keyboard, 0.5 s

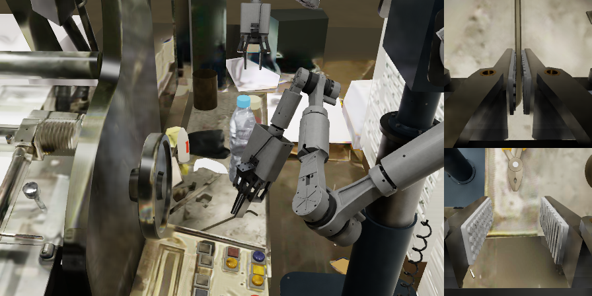R 105 588 1403, -3 90 -43, -100 -1 6, 40. L 42 680 784, -38 90 -23, -53 0 85, 4. Camera 699, 0 55 84, 100 0 0

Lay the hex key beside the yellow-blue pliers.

R> z2 L> d1 r24 w1 e1 l1 x4
